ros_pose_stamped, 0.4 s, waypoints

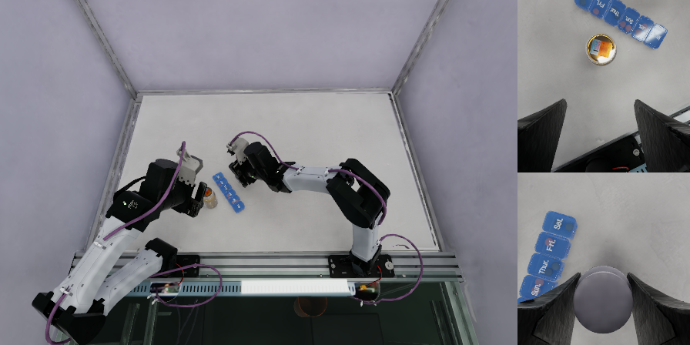R 316 79 57, 52 64 -57, 78 -63 1, 48. L 168 215 158, 57 -31 -76, -47 -88 0, 70. Camera -180 -5 941, 49 2 -87, 0 -100 -2
right_pose: {position: {x: 0.3157, y: 0.0785, z: 0.0566}, orientation: {x: -0.798, y: -0.386, z: -0.419, w: 0.195}}
right_gripper: {position: 0.0484}
left_pose: {position: {x: 0.1680, y: 0.2151, z: 0.1580}, orientation: {x: 0.910, y: -0.228, z: 0.336, w: 0.086}}
left_gripper: {position: 0.0698}

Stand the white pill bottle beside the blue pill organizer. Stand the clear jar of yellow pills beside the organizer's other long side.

right_pose: {position: {x: 0.3042, y: 0.0730, z: 0.0265}, orientation: {x: -0.810, y: -0.388, z: -0.395, w: 0.192}}
right_gripper: {position: 0.0699}
left_pose: {position: {x: 0.1625, y: 0.2184, z: 0.1535}, orientation: {x: 0.918, y: -0.230, z: 0.314, w: 0.080}}
left_gripper: {position: 0.0702}
